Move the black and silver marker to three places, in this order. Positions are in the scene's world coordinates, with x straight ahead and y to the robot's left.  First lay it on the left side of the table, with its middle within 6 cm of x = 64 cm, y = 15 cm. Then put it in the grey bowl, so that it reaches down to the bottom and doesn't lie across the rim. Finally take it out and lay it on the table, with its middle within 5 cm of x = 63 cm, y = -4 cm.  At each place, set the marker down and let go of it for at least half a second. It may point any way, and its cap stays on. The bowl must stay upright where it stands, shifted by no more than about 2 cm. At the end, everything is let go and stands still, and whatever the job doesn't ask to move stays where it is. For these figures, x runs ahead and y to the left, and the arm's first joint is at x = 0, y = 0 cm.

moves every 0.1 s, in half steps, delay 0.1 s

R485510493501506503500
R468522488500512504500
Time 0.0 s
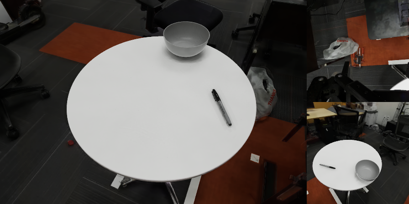C551 R617540372535593509449527418088e673449279

R445538477500518509500
R427550471502522510500
R425550472502522510500
R421552471502522510500
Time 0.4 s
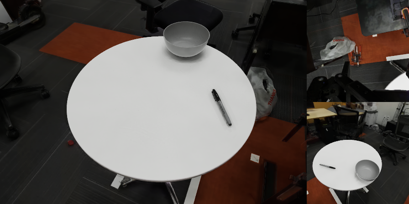C551 R611544369532595507442525422088e670448281

R419552470502522510500
R417554469502522510500
R416556466502524510500
R415556465500524509500
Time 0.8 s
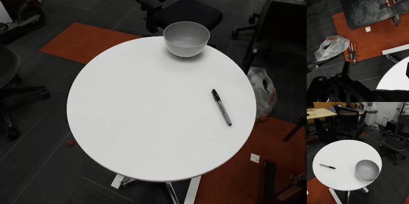C551 R600552365528596505434523429088e665446285

R416556466500524509500
R416556468499524511500
R416556468501524512500
R416554468502524510500
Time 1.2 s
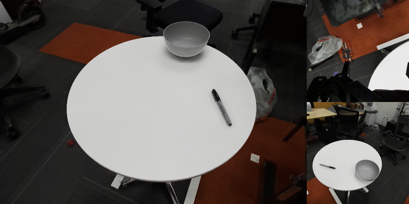C551 R588560360523597503425520437088e658445290

R416556466502524510500
R416558466500524509500
R417558469500524509500
R417560469499524511500
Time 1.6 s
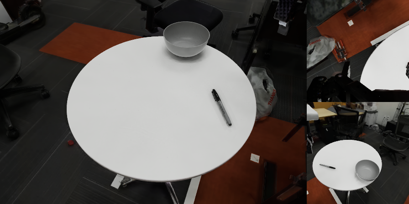C551 R577568355518598502418516445088e651444294

R415560470499524511500
R416560473500524509500
R416562473500524509500
R416564473500524509500
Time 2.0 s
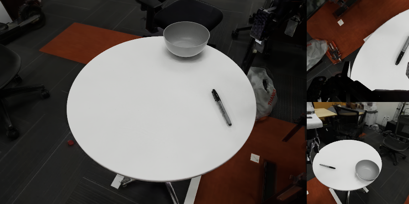C551 R567577351513599501412512455088e643445298

R416566473500524509500
R419570474500524509500
R425570477499524511500
R432566480498522508500
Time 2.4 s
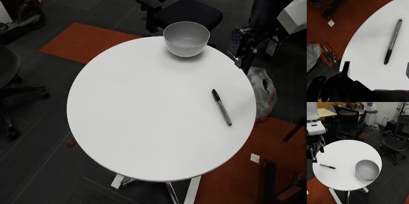C551 R557587346508600501407508464088e633446303

R445552486499518506500
R452544489499518506500
R458538490499516506500
R463532490499516506500
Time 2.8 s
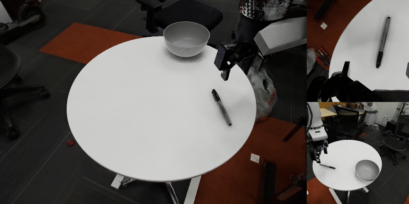C551 R551595344505600500404505472088e625449307

R467528491499514506500
R471524491499512506500
R475518493500510504500
R477516494498508504500
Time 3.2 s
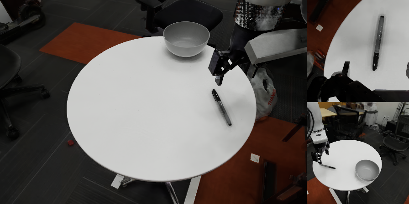C551 R548599344502600500403502477088e621451309

R477516494498508504500
R477516494500510504500
R477516494500510504500
R479512493499508502500
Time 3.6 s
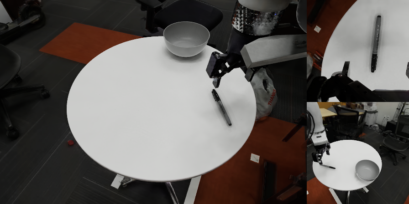C551 R547602343501600500402501480088e619452310

R483508494
R484502497
R484500497
R486500498
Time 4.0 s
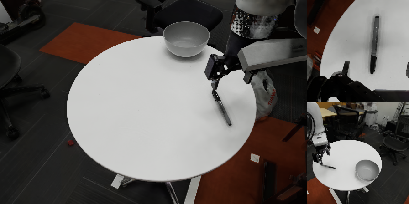C551 R546603343501600500402501481088e618452310

R488500497
R492502498
hold
hold
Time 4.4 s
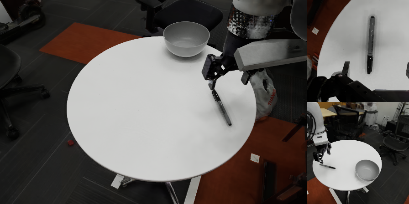C551 R544603342500600500402500483088e617453310

hold
R504498502
R504498502
R504498502
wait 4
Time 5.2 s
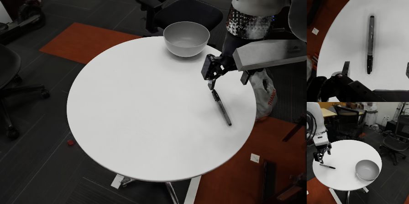C551 R544603343500600500401500483088e616453311

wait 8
R504516495500498500489
R506534492500498500489
R507558490500500500469
R504572491502500501478
R501576494501500503480
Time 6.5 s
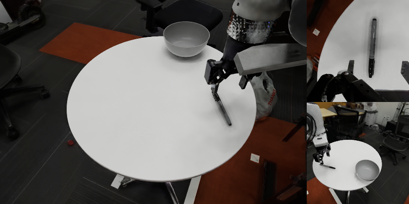C551 R546606341501600499402501483070e615454311

R498572495501500503490
R496552498
R493544501503502503491
R489536504503502503491
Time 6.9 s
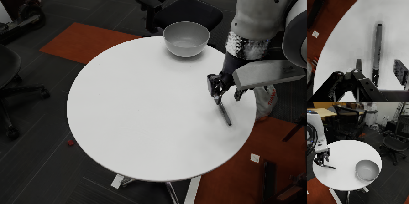C551 R547614340502600499402501483054e609457314

R489534504503500503493
R488532503
R488532503
R487532505
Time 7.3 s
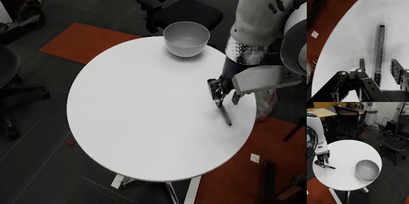C551 R547617340501600499402501483046e607459315

R487530505
R487528505
R487524505
R485520504
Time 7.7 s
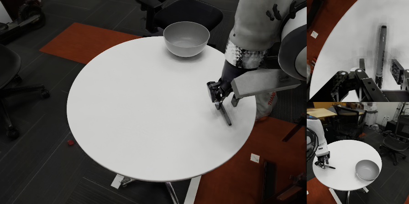C551 R547620340501600499402501482046e605460316

R485516504
R485514504
R487512505
R487512505
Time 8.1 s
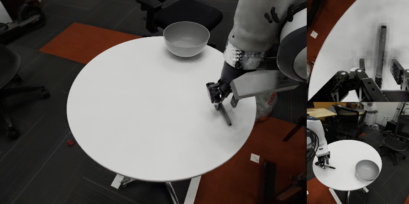C551 R547620340501600499402501482046e604461316

R489512504
R493510501
R497506501
hold
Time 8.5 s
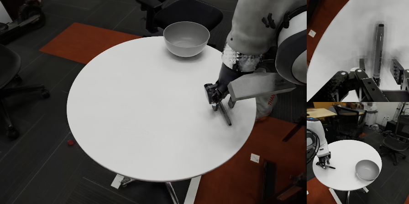C551 R546622340500600500402500483046e603462316

hold
hold
hold
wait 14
R503500499
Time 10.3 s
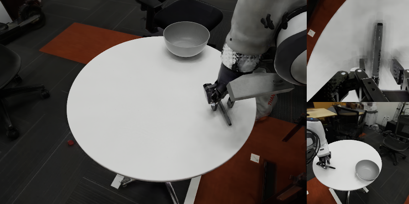C551 R545622340500600500402500483046e603462317

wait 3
R503500499500502500460
R502500501500502500460
R500500500500502500460
R500500500500500500467
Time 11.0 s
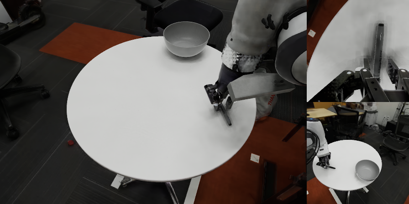C551 R546622340500600500401500483028e603462317

R500500500500500500477
R500500500500500500487
R500500500500500500489
R500500500500500500489
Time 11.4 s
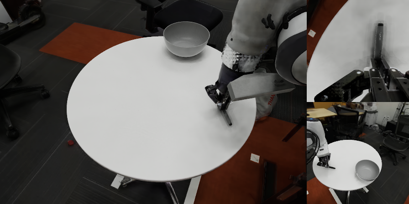C551 R546622340500600500401500483011e603462316

R500500500500500500489
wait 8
R498482499
R496466498
R472442489
R450424479
R425434466
R408450460
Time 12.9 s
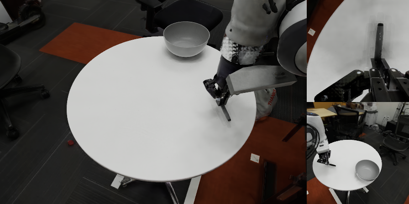C551 R542615340499600501401500483011e606459314

R400470459
R426490470
R422504473
R416514473
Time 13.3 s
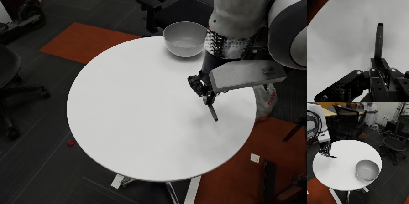C551 R531607335499600501402499482011e607458310

R402520469
R418524473
R412526471
R408526471
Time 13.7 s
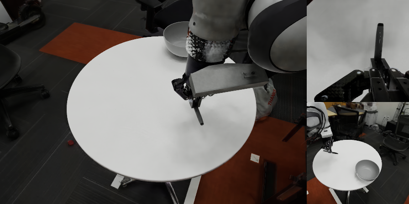C551 R521606331499600501402499482011e603460309

R396524468
R413524474
R411528473
R408532471
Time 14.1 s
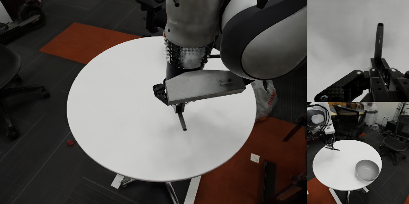C551 R510606327499600501402499482011e597464308

R398534469
R416534473
R419544474
R427552478
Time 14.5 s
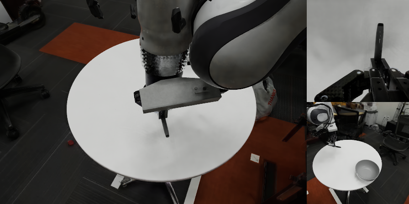C551 R499607324499600501402499482011e592469308

R430556479
R437554480
R450556484
R461554489
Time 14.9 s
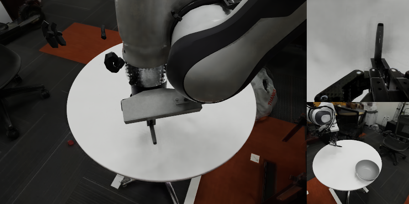C551 R492612321499600501402499482011e586475307

R471550491
R477546494
R477542494
R479540493
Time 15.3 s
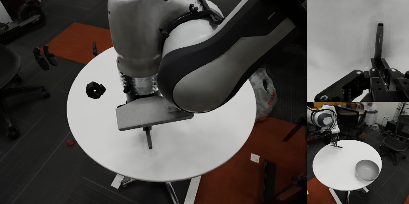C551 R490616321499600501402499483011e583479307

R481538494
R481540494
R483534494
R483530494
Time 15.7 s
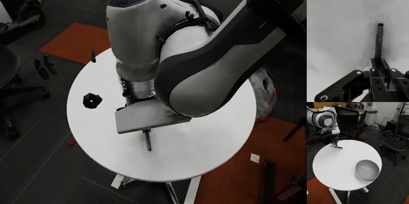C551 R489618321500600501402500483011e582480308

R483526494
R483524494
R485524495
R487522494
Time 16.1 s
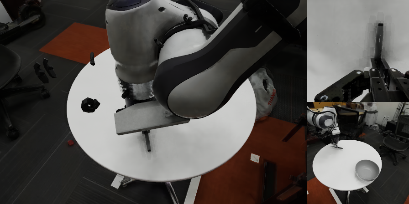C551 R489619320500600501402500483011e582482308

R491516496
R493508497
R496502498
hold
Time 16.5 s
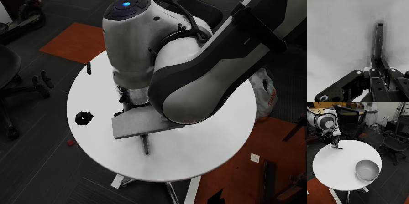C551 R487622320500600500402500483011e580484308

R503498497
R503498497
R503498497
R503498499
R503498499
R504498500
R504498500
R504498500
R504498500
R504498500
R504498500
R504498500
R504498500
R504498500
R504498500
R504498500500500500535
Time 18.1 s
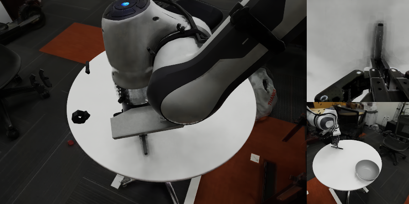C551 R487622320500600500401500483011e580484308

R504498500500500500535
R504498500500500500534
R502496501500500500525
R499494502500500500515
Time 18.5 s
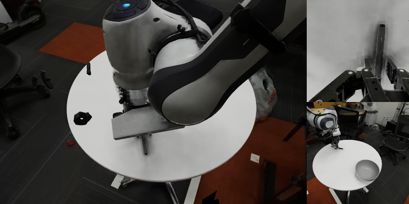C551 R488622320500600500401500483035e580484308

R499494502500500500506
R499496502
hold
hold
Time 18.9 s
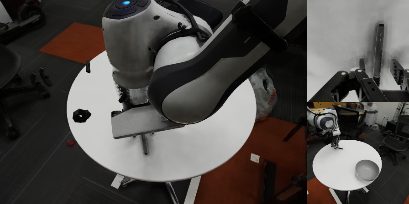C551 R487622320500600500401500483046e580484308

hold
hold
hold
hold
hold
R498502499
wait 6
R497502501500500500460
R497502501500500500460
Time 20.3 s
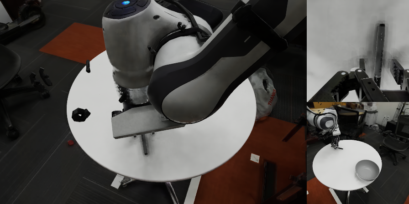C551 R488622320500600500401500483044e580484308

R497502501500500500460
R497502501500500500467
R497502501500500500477
R497502501500500500487
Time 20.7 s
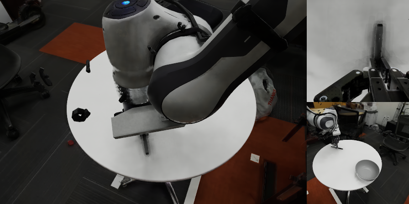C551 R488622320500600500401500483012e580484308

R497502501500500500489
R497502501500500500489
R497502501500500500489
hold
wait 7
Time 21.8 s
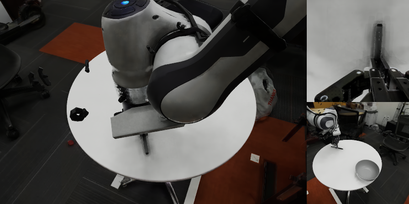C551 R487622320500600500401500483011e580484308

hold
R500484500
R500466500
R509432515
R515402529
R530396551
R541402565496500500490
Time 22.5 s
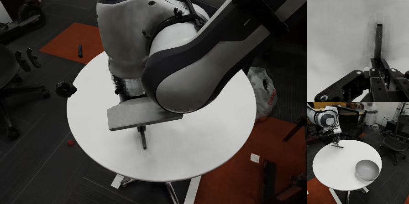C551 R486616323500600500401500483011e582482309

R553420572
R551446552
R554460551495500498490
R554466551495500498490
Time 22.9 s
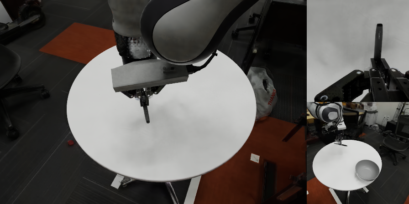C551 R489605334500600498401500484011e587476313

R555466562492500498490
R547470550
R549470556
R551470556496500498490
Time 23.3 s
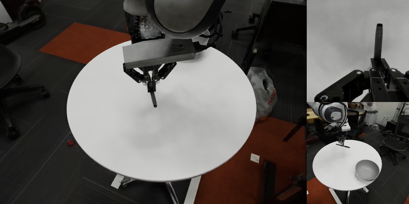C551 R494603345501600495401500484011e590474317

R554470564495500498490
R546474548
R545472556496500500490
R543472559496500500490
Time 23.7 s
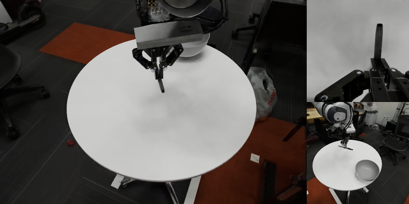C551 R499601355502600492401500484011e593473321

R545470569494500499490
R537472554
R534472560
R535472562496500500490
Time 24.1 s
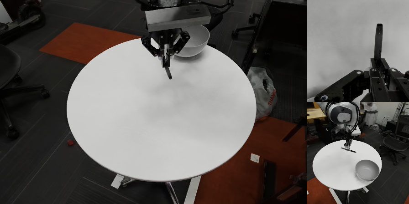C551 R505599365502599489401500484011e595473325

R538472570494500499490
R531476558
R532478565
R531482567496500498490
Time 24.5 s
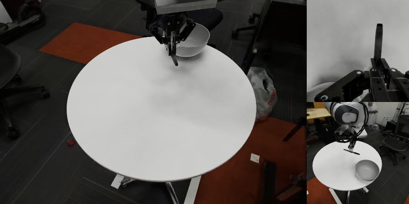C551 R510597375502599486401500483011e598473329

R533484577495500498490
R526488564
R527492572496502498490
R527496576
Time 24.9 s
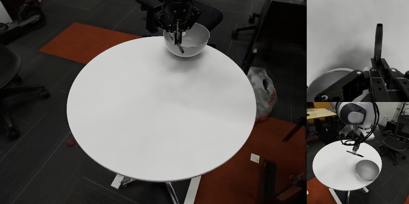C551 R515594385502599483401500483011e600474333

R530496584496502498490
R524498568
R524500573496502498490
R524504573496502498490
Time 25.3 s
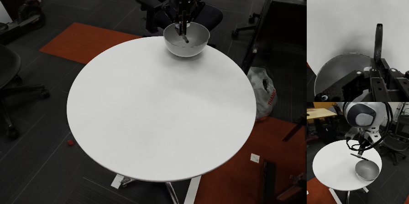C551 R519593396502598481401499484011e601477338

R523504574495500498490
R518504566
R515508558
R511510549
